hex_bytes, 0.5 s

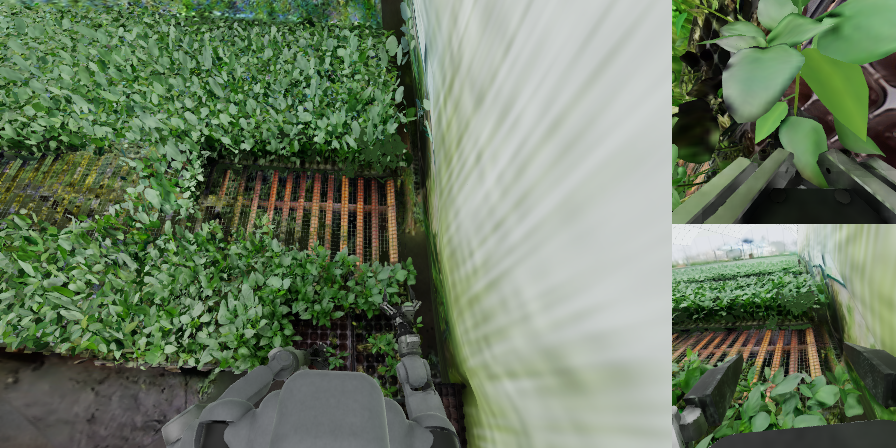R 235 1183 393, -6 17 98, 100 -2 7, 88. L 11 1484 227, 68 67 30, -48 71 -51, 3. Camera 1563, 1 87 49, 100 -1 0

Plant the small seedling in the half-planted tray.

8008008008008008000008BE72A6ED800800800FFF
